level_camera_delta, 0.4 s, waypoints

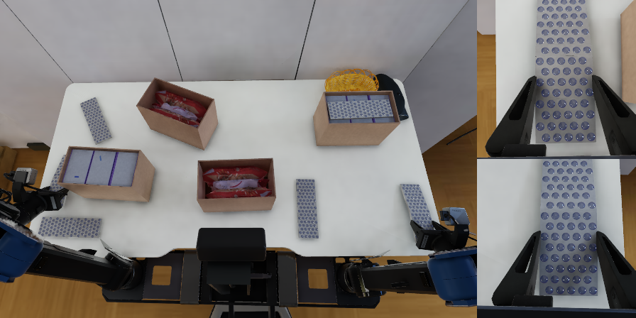R 499 826 144, 0 72 69, 100 3 -4, 55. L -549 826 248, 5 73 68, 100 -5 -3, 55. Camera 861, -1 92 38, 100 2 0

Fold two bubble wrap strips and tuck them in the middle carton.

R487464512501481496489 L493422522506512503489
